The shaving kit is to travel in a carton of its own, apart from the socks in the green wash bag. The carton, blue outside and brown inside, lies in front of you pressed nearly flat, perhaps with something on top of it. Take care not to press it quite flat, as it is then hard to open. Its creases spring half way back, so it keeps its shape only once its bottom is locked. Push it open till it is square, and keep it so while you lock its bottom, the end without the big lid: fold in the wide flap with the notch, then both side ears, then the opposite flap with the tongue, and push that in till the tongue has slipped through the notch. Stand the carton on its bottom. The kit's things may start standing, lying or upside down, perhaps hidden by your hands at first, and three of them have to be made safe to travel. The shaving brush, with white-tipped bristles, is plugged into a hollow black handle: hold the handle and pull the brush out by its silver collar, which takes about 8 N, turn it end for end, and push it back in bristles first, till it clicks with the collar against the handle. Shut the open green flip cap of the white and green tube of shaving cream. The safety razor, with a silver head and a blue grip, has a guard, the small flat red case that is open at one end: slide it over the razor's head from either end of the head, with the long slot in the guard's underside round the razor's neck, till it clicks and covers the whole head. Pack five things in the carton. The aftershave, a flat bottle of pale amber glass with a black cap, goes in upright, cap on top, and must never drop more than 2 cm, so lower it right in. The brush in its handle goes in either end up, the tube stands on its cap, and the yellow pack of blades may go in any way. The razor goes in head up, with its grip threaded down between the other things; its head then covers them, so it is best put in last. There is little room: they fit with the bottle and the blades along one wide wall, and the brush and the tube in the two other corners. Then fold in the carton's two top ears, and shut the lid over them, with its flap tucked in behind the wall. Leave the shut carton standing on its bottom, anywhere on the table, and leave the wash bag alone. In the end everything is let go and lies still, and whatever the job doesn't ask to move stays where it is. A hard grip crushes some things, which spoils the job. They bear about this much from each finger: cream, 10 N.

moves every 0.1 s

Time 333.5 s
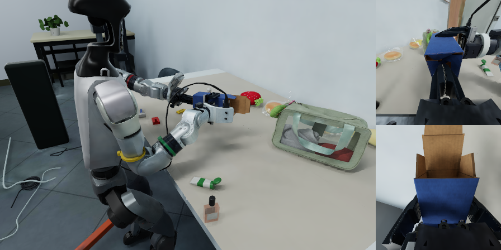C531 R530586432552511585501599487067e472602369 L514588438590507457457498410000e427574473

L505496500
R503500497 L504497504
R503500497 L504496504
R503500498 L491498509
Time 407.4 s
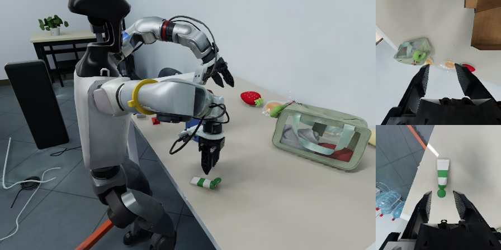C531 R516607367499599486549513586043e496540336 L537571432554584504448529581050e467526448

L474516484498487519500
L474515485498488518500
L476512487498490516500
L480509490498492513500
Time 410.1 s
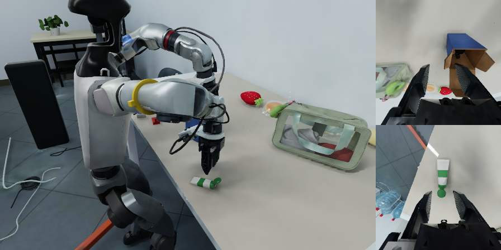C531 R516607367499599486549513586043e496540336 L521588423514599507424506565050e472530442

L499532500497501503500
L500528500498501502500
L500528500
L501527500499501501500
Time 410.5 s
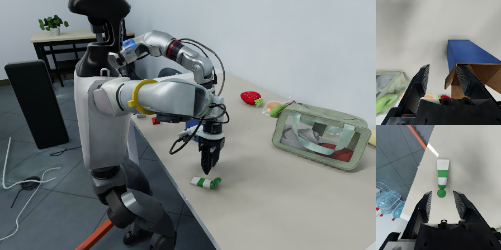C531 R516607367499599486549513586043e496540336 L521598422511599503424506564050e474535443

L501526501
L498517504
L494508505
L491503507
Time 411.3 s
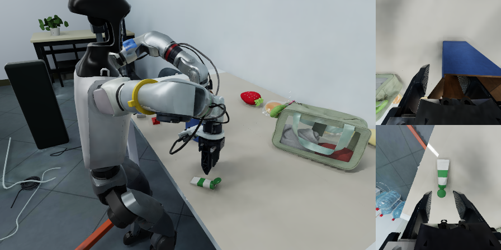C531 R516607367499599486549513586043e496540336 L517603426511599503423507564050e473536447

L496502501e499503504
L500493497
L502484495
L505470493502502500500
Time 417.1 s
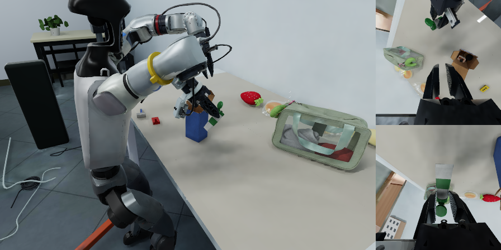C531 R523581398567575500475522594024e500526355 L521560426529587460412541525011e460526458

R509477525496483486500 L501483498487495498495
R509474526497482485500 L500482498487495498495
R509473527497482485500 L500482498487495497495
R508473527497482485500e491486508 L501481499487495497500
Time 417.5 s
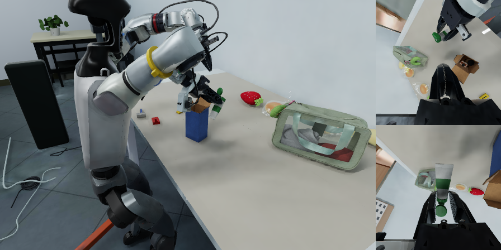C531 R525573406576563512460532586024e499522358 L522554427535579450412546512000e458526460

R508473527497482485500e490486508 L501482498487495498500
R509474525497482485500 L501482497487495498500
R509478522497484487500 L501482499488494497500
R508479520497486488500 L501484499490496497500
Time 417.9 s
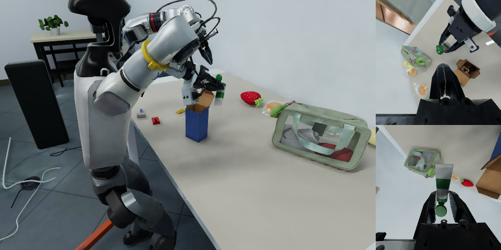C531 R527566414581552527448542574024e496519361 L522549428540571442413549500000e456526462

R507481518498488490500 L500487498492497498500
R506486511499493493500 L500491497494499499500
R505488509500495494500 L500492499495498499500
R504489509500495494500 L500493498495499499500
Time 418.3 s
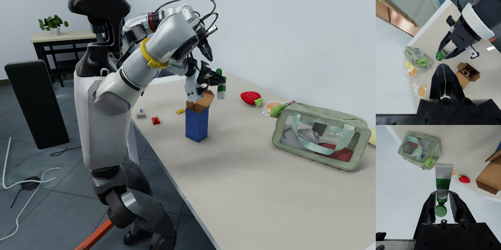C531 R528562418581547534444547568024e495518361 L522546427542567439413550494000e455526463

R504488510500495494500 L500493498496498499500
R505488509500495494500 L500493498496499499500
R505488508500495494500 L500493498496499499500
R504488508500495495500 L500492498496499498500
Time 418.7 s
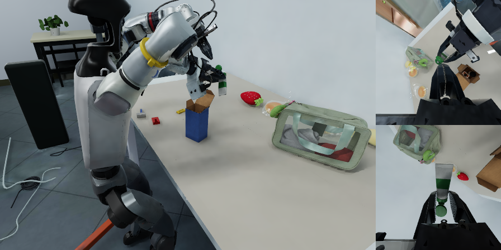C531 R529560421581544539442551564024e495517362 L522545427544564437414550491000e454526463

R504488507500496495500 L500493499496499498500
R504491505500498496500 L500495499497499499500
R504493503501499497500 L499497497
R503494502 L500497497
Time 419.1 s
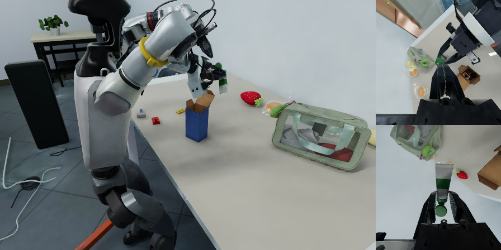C531 R529559422581542541441553561024e495517362 L522544428545563436414550488000e454527463

R503495501 L500498497
R503495501 L500497498
R503495501 L500498498
R503496501 L500499498
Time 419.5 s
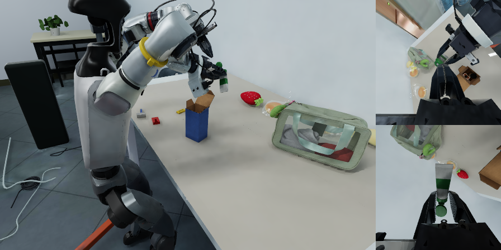C531 R530558422581541541442553562024e495517362 L522543427545562436414550488000e454526463

R502497501
R501498500
hold
hold
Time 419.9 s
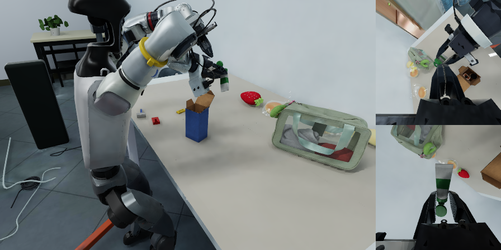C531 R530558422582540541442553562024e495517361 L522543427545562436414550488000e454527463

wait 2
L504504493
L509507485500501501500
L512509490
L513509500
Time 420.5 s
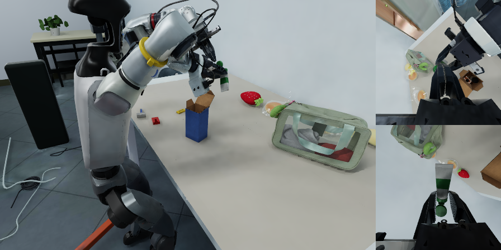C531 R530558422582540541442553562024e495517361 L525546423543562435413549490000e457527461

L514507510
L513508511
L513508512
L512509513
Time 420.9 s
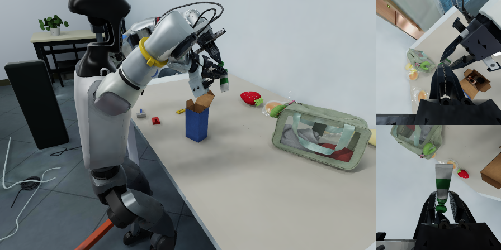C531 R530558422581541541442553562024e495517361 L529548425543561434414549489000e460529460

L508507510
L506507508
L506508507
L507509506
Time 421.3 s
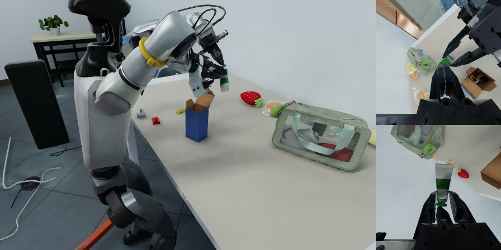C531 R530558422581541541442553562024e495517361 L532549426544561434414550489000e462531459

L505507505
L502507503
L501509501
L501509500
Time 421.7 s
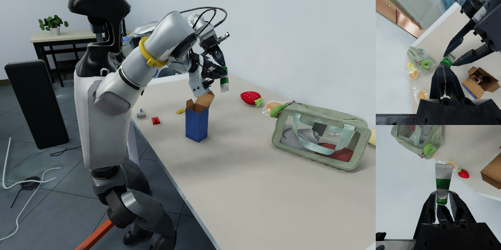C531 R530558422582541541442553562024e495517361 L533551426545561434414550488000e463532459

L500507501
L500506502
L499506502
L499505502
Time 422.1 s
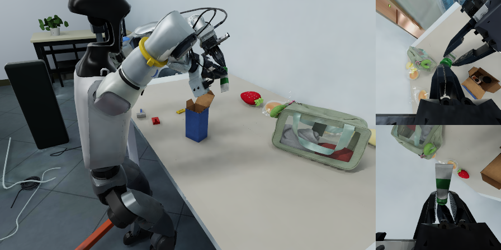C531 R530558422582541541442553562024e495517361 L533551426545561434414550488000e463532459

L499506502
L499505502
L499504501
L500503501
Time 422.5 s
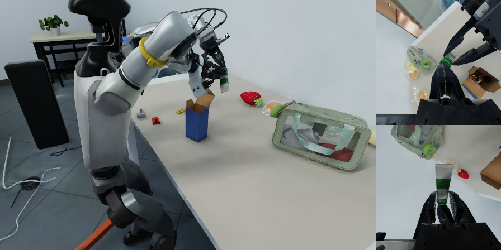C531 R530558422581541541442553562024e495517361 L533552426545561435414550488000e463532459

L500502500
hold
hold
hold
R503499502507500502500 L495491510498500500528
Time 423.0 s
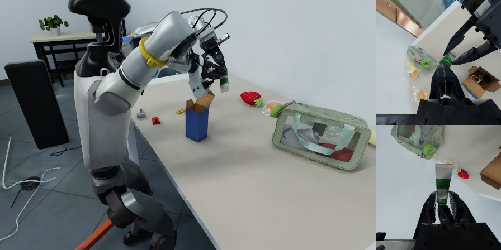C531 R530558422581541541442553562024e495517361 L533552427545562435414550488004e463532459

R506499504513500504500 L491481520496500499528
R507498504514499504500 L491479521496501498520
R506504504514498505500 L496479512495500495500
R507504504516498506500 L499485505496500496500
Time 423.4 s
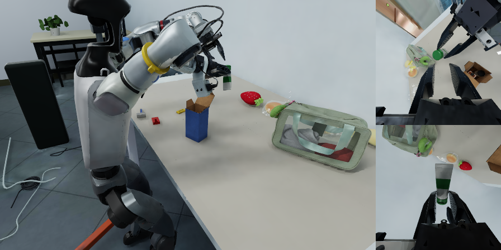C531 R533557424580536548440537571024e497521358 L530549433543561433413548488028e462532461

R508504505520498507500 L499489503496499496500
R507502506521497507500 L500491501496500496500
R506501506521497507500 L500491501496499496500
R504500506521497507500 L500490500496500496500
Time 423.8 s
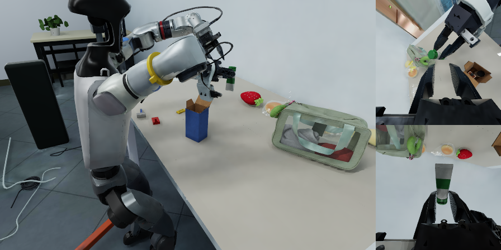C531 R537557425577529557438512577024e500527354 L529549433543559432413548487028e461533462

R503500505522497507500 L500490501496500496500
R502500504522497507500 L500490502496499496500
R500499504523497507500 L500490502496499495500
R498498504523496506500 L500490502496499495500
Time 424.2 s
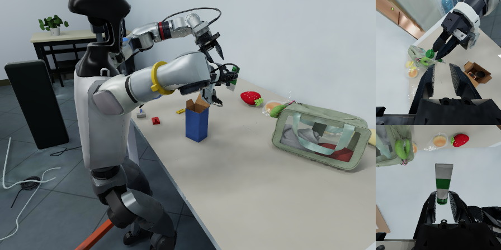C531 R539558426574520564437486577024e503533352 L529550434544557431414549486028e460534463

R496497503523496506500 L500491500496500495500
R496496502523497506500 L500490500495500495500
R495496501523497507500e506522496 L500491501495499495500
R494496501523497507500e506523497 L500491501495499496500
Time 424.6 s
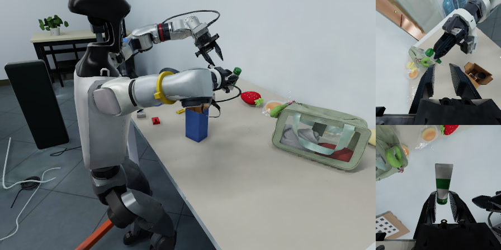C531 R539559425573508568440461569024e505540351 L529550434545555429415550484028e460535464

R492494502523496506500 L499490501495500496500
R492492502524496505500 L500490501495500495500
R492494502523496506500 L500490501495500495500
R492495501523496506500 L500490501495499495500
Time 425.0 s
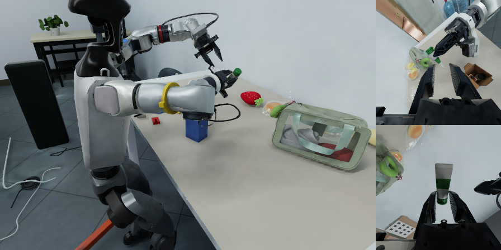C531 R539558425572495569443439555024e507548351 L528551434545552427415550483028e459536465

R492494500524496506500 L499490500495499495500
R493496499524497507500 L499490501495499495500
R494495498524497507500 L499491500495500495500
R494496498523498507500 L500490501494500494500
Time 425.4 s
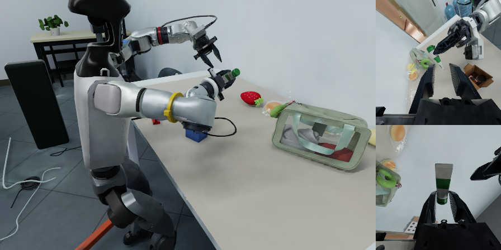C531 R537557424571482568448422534024e508556353 L528551435546548425416550481028e458537466

R495497497523498507500 L500490501494500494500
R494496498523497507500e497532504 L500489501495499494500
R495496497523498508500e494534502 L500489501495499495500
R494493498524497507500 L499489501495499495500
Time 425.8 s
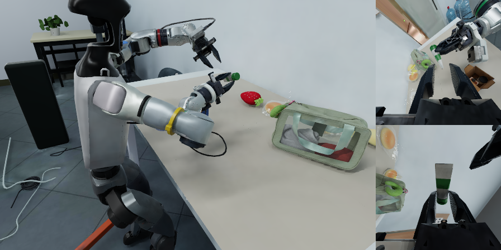C531 R536558423574472561456411512024e507567355 L527552435547545424417551479028e457538467

R493490499525497505500 L500490501494500495500
R495492497524497505500 L500489501495500495500
R495494497523497506500 L500489501495499495500
R495494497523497506500 L500489501495499494500
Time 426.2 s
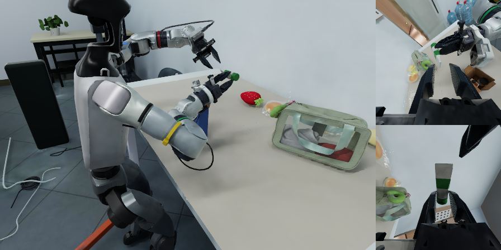C531 R536556422576462552463408486024e503577358 L527552435547541422417552477028e456540468

R493494498524496506500e481533510 L499490501494499495500
R493495498524497506500e479532511 L500489501494500495500
R493493497524497505500 L500488502495499495500
R492489497524497504500 L500488502495499494500
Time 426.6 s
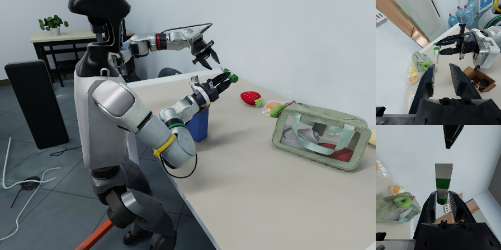C531 R535556420580456540471413461024e496587362 L526553435547537420418552476028e456541469

R494494499516496503500 L500489502496499495500
R495495501508496501500 L500488501497499495500
R495496502503496499500 L501487500497499496500
R494497504502496499500 L501488501498499496500
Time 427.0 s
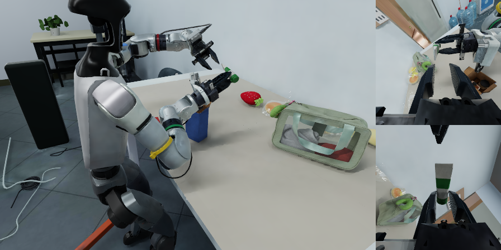C531 R535555419581454536473416453024e494590364 L526553436548535420419553475028e455541469

R493497504501496499500 L501488501498499496500
R493498504501496500500 L501491501498499497500
R494498503501497500500 L501493501
R496499502 L500496500
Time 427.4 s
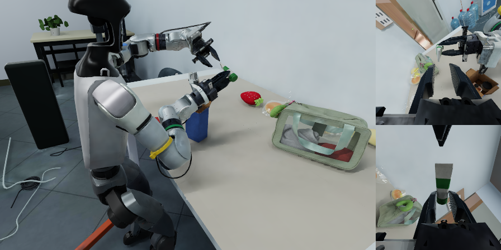C531 R534555420580453537473416452024e494590363 L527551436550533419420554473028e455541470

R498500501 L500498500
hold
hold
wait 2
L505500492
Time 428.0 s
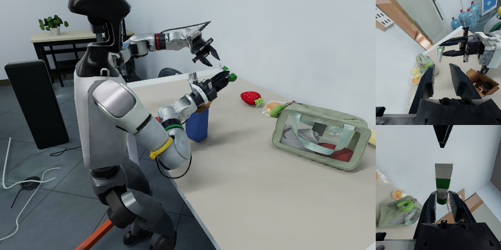C531 R534555420580453538474416452024e494590363 L527550435550532419421555473028e455541469

L509500485499501499500
L511502483
L510504487
L509505490
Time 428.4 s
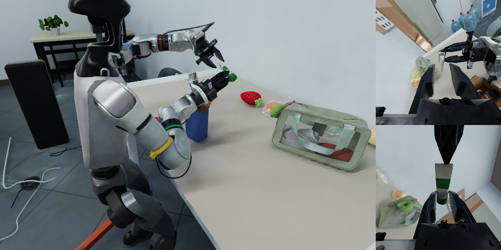C531 R534555420580453538474416452024e494590363 L530550430549530418421555473028e458541468

L508507490
L506506494
L503505498
L502504501502499501495
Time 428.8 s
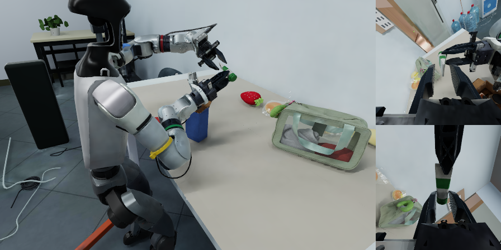C531 R534555420580453538474416452024e494590363 L531551427549530418421555473027e459542467

L501503501502499501495
L501503501501499501494
L501504501501500501494
L500503501501500500494
